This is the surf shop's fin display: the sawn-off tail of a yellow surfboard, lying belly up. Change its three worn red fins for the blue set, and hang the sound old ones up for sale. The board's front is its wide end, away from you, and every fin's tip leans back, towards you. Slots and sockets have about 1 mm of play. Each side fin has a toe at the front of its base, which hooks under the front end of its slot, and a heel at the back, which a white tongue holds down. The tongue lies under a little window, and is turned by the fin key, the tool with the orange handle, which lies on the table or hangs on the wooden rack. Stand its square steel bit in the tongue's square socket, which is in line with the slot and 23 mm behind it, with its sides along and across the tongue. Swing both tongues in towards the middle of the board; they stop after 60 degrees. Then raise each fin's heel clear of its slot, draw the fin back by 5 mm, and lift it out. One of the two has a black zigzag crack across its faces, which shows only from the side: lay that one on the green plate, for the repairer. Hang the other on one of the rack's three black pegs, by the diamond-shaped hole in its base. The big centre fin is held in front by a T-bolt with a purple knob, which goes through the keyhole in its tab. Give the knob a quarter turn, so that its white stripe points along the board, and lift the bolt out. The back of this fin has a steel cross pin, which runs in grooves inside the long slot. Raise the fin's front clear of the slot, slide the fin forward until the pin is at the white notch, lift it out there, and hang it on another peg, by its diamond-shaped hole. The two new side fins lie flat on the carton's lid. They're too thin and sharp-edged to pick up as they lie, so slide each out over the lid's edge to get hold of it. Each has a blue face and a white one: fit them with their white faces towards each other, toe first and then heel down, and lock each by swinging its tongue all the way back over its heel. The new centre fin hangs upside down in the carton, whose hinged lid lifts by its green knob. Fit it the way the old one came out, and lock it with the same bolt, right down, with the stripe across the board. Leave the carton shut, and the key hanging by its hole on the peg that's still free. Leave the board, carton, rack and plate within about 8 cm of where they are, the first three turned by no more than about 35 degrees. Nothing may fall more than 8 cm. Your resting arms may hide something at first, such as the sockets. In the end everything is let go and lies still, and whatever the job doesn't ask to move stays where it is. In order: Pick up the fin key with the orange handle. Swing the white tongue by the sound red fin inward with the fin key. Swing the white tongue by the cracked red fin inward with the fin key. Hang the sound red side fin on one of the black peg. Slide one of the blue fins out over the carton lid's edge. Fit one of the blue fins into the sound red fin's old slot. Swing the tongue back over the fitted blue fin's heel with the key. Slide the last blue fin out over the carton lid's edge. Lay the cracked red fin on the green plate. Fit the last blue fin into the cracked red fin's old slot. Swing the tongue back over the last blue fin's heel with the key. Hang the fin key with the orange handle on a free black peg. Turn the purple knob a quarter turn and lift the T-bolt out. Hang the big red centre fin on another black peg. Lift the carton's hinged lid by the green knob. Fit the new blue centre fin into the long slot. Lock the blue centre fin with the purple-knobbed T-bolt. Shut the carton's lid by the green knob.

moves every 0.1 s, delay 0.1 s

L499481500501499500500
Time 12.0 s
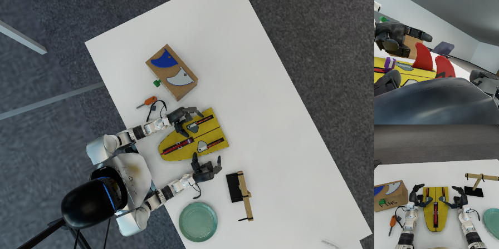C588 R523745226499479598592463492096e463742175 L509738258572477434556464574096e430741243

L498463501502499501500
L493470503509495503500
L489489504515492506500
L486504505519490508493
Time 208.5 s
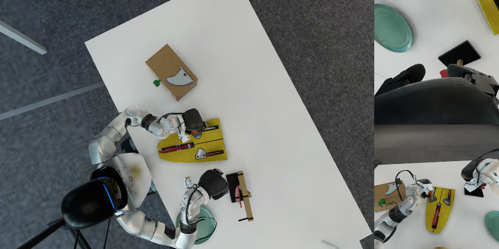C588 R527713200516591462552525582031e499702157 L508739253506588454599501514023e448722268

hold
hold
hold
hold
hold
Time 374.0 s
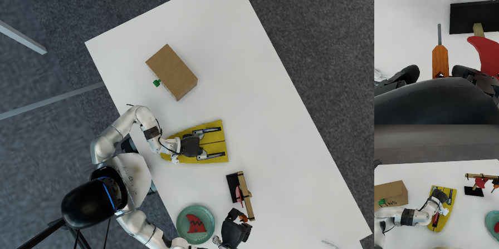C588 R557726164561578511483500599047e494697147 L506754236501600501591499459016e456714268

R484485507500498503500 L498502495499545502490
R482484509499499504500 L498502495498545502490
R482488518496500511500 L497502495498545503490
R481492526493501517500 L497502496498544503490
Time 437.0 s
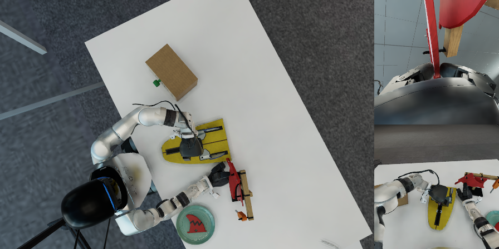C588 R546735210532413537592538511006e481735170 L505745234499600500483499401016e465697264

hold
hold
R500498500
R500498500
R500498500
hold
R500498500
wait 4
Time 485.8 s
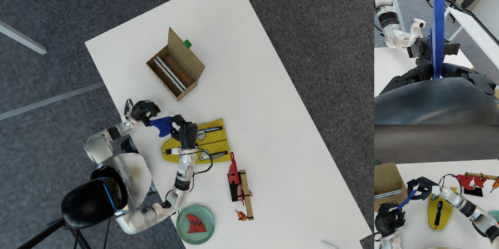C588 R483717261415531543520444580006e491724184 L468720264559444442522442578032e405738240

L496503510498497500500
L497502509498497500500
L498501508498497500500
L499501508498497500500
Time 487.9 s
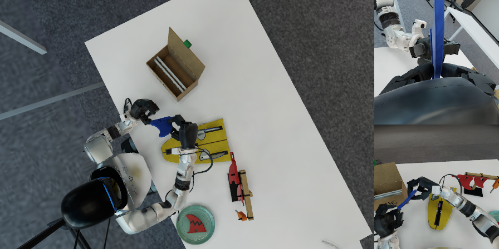C588 R483717261415531543520444580006e491724184 L467720266560443444520443579032e405737241

L500501502
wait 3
R509502488500500497498
R517503476499500495498
R524503467499501493498
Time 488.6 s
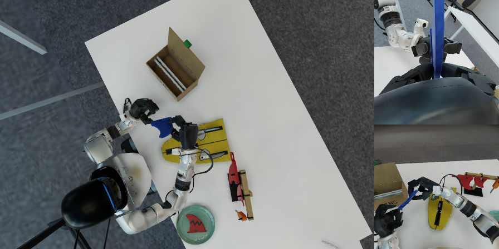C588 R485718259416533543519445581006e492724183 L466720266561443444520443580032e405737241

R516497476500500496498
R515496476501500496498 L503502497504500503500
R518497473500500495498 L506504495508501507500
R524499466500501494498 L509506492511501509500
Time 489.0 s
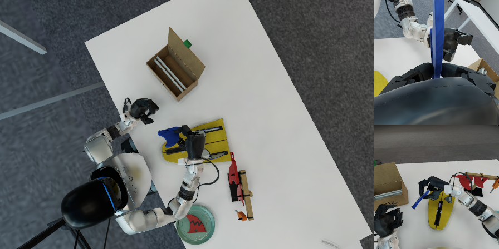C588 R491719249419540542516446582006e494723175 L467721266562446443521442579032e405737241

R517497476501501496498 L507504494508501507500
R517498476501501496498 L507503494508501506500
R521499472500501495498 L508503493509501507500
R527500465499502494498 L509504492511501509500
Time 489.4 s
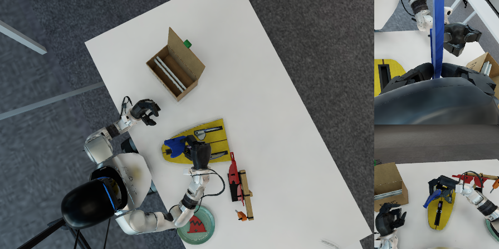C588 R497720240421546542512446583006e494722168 L469723264566458437528436572032e404737242

R520498475500502496498 L506502494509501506500
R520498475500502496498 L506503494509500507500
R522499472500502495498 L507504494509500507500
R527500465500502494498 L509504493511501509500
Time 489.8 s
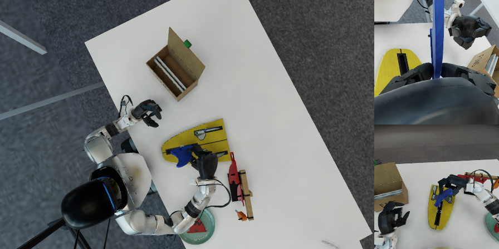C588 R504721231425552541509447584006e495720163 L472724262569472433535432564032e404737243

R520499474501502496498 L506503495508501506500
R520499473501502495498 L507502495509500506500
R523499470500502494498 L508503494509500507500
R528499464499503493498 L509503492511501509500
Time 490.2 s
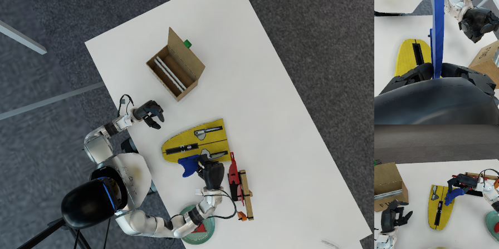C588 R511723221429557540507448585006e495718160 L474726260570486430542429556032e403736244

R521496474501503495498 L506502495508501506500
R513493486502502497498 L508503493511501508500
R506492495502501498498 L511506491514500511500
R505492498 L514506488517501514500
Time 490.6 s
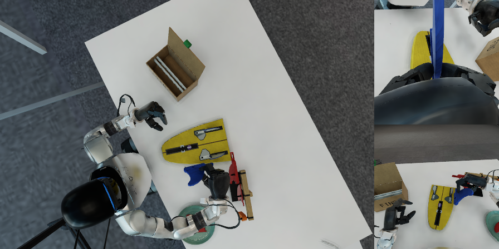C588 R516725214431561540506450586006e495716159 L477728258570503428551428547032e403736245

R504491499502501499498 L515507487518501514500
R504491499502501499498 L515507487518502515500
R504491499503501499498 L515508487518502515500
R504492499502502499498 L515508487518501515500
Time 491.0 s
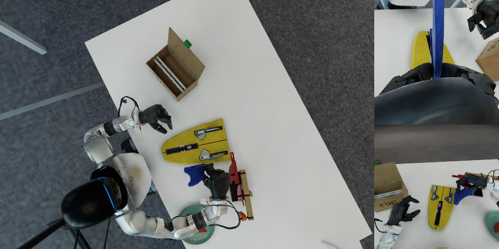C588 R516725214431561540505450586006e496716160 L482731254566530431564430531032e404736247

R504492500502502499498 L515508486518501515500
R504492500 L515508486518501515500
R504493499 L514508487517501515500
R504493499 L514509487517501516500
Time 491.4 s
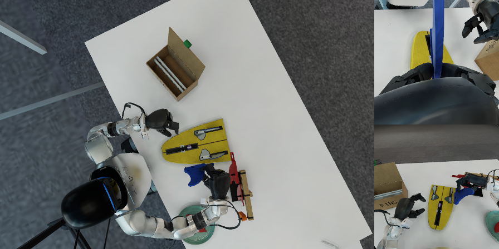C588 R516724214431560541506449586006e496716159 L487734249557556439577438515032e409737250

R503493499 L513509487518501516500e527507501
R503494499 L514509486518501515500e530507499
R504493499 L513509486518501515500
R504494499 L513509487518501516500
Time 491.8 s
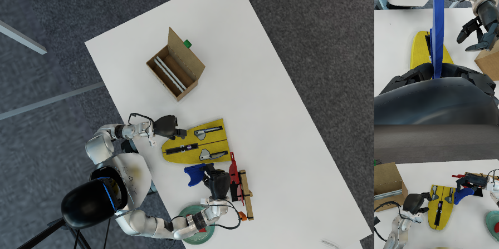C588 R516724214431560540506449586006e496716159 L492737245543577453588452502032e418739251

R504494499 L513510487518501516500
R504494499 L514510487518501516500
R504494499 L514510487518501516500
R503494499 L513510487517501515500
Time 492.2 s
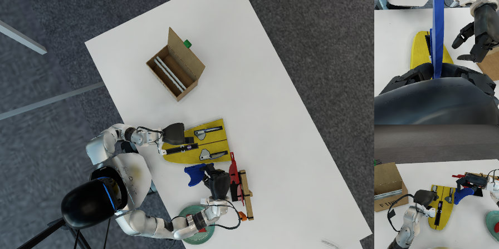C588 R516724214431560541506449586006e496716159 L497740241526592470595471492032e429739251

R503493499 L510509489515501513500
R503493499 L509507491513501510500
R503494499 L506503494508501506500
R504494499 L505502494506501504500
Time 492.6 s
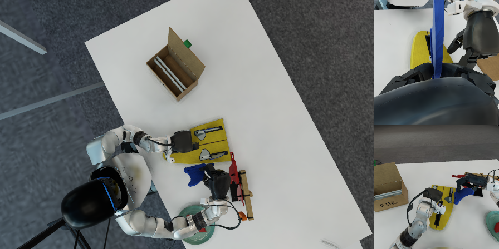C588 R516724214431560541506449586006e496716159 L501743238511598486598487487032e439738250

R504494499 L506501494506501504500
R504494499 L508500492508501505500
R503494499 L508500493508501505500
R503493499 L507501493508502505500
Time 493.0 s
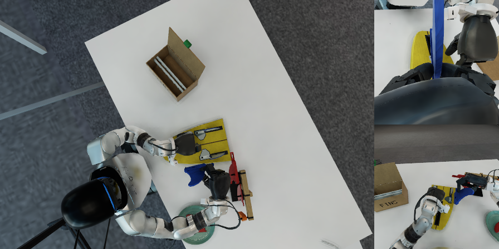C588 R516724214431560541506449586006e496716159 L502744237504600493599495486032e442737249

R503494499 L505500495505502503500e511494502
R503494499 L504498496503501501500e508495503
R503494500 L502497496
R503494500 L502497496
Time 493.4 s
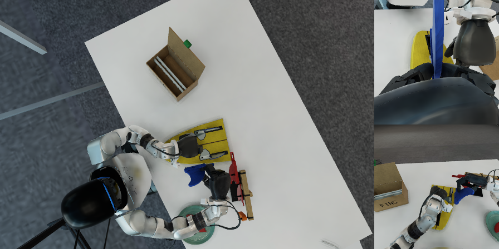C588 R516724214432561541506449586006e496716159 L503745236499600499599500486032e446736249

R503494500 L502496496
R502495499 L502496497
R502495499 L502496497
R502495499 L503496497
R502496500 L503496497
R502496500 L503496497
R502496500 L503496497
R502496500 L503496497
R501496500 L502497497
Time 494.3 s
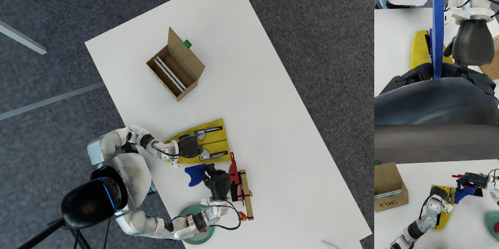C588 R517723214432561541506449586006e496716159 L503745236499600499599501486032e446735249

R501497499 L502497497
R501497499 L501497497
R501497499 L502497498
R501497499 L502497498
R501498499 L502497498
R501498499 L502497498
L501497498
L501498498
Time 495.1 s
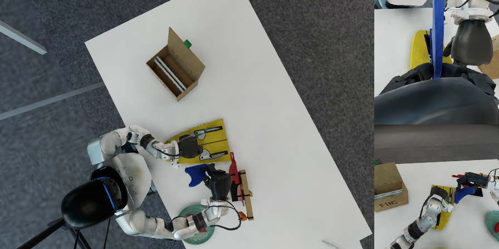C588 R517723214432561542506448585006e496716159 L504745236499600499599500485032e446735249

L501498498
L501498498
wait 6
L500505500
L500511500
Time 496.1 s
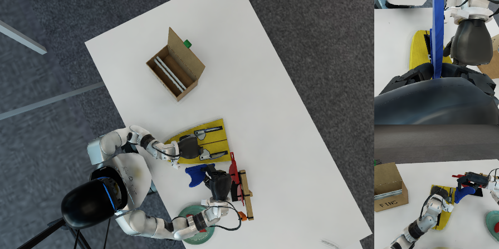C588 R517723213432561542506448585006e496715159 L504745235500600499599500485032e446735249

L500514500
L499513500
L499511500
L499508499
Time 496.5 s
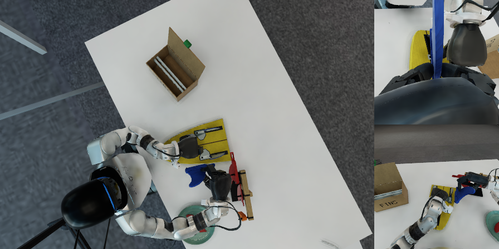C588 R517723213432561542506448585006e496715159 L504748235501600499599499485032e445736249

L499508499e499499505
L499509500e499499506
L499510500
L500508499
